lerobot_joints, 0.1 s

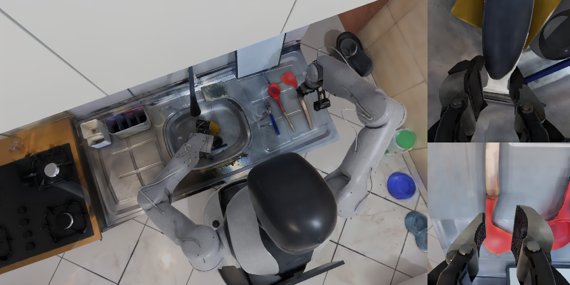R joints 42 -53 -79 -79 -129 -3 -53, 425 -402 83, -10 2 -99, -2 100 2, 27. L joints 31 -60 -5 -86 23 27 -65, 378 125 -76, 7 -3 -100, -48 -88 0, 23. Camera 194 137 1345, 13 -5 -99, -35 -94 0
{"right_j1.pos": 41.9, "right_j2.pos": -53.2, "right_j3.pos": -78.5, "right_j4.pos": -79.4, "right_j5.pos": -128.9, "right_j6.pos": -3.4, "right_j7.pos": -53.1, "right_grip.pos": 22, "left_j1.pos": 30.7, "left_j2.pos": -60.0, "left_j3.pos": -5.3, "left_j4.pos": -85.5, "left_j5.pos": 23.2, "left_j6.pos": 27.2, "left_j7.pos": -64.5, "left_grip.pos": 19}

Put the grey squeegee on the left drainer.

{"right_j1.pos": 41.9, "right_j2.pos": -53.2, "right_j3.pos": -78.5, "right_j4.pos": -79.4, "right_j5.pos": -128.9, "right_j6.pos": -3.4, "right_j7.pos": -53.1, "right_grip.pos": 23, "left_j1.pos": 28.5, "left_j2.pos": -57.4, "left_j3.pos": -6.1, "left_j4.pos": -91.0, "left_j5.pos": 22.8, "left_j6.pos": 29.4, "left_j7.pos": -67.7, "left_grip.pos": 0}
